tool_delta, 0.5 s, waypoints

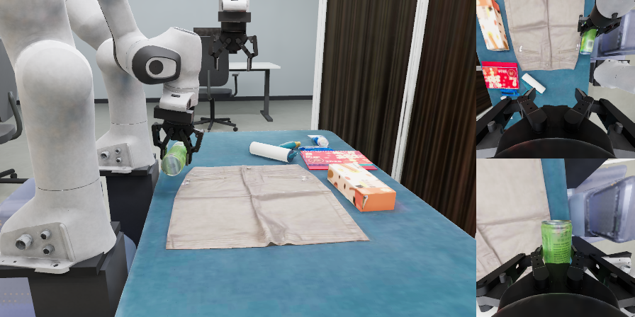R -167 319 964, -13 99 9, -99 -14 7, 54. L -15 101 1166, -2 100 -3, -100 -2 -4, 85. Camera 408, 0 31 95, 100 0 0

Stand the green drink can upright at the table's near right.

R621401405482556529460 L495492507500500502500
